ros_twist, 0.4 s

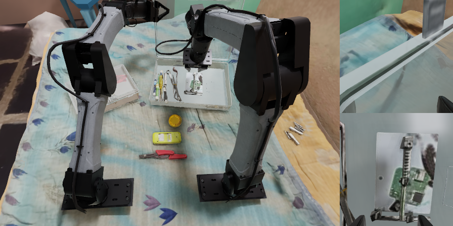R 440 -133 125, 25 -2 -97, -10 -100 0, 38. L 653 -8 249, 54 -80 -28, -79 -59 18, 61. Camera -34 -3 603, 49 -4 -87, -5 -100 1

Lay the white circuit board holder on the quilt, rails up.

right_twist: {linear: {x: 0.002, y: -0.014, z: 0.001}, angular: {x: 0.00, y: 0.01, z: -0.06}}
right_gripper: {position: 0.038}
left_twist: {linear: {x: 0.000, y: 0.000, z: 0.000}, angular: {x: 0.00, y: 0.00, z: 0.00}}
left_gripper: {position: 0.061}
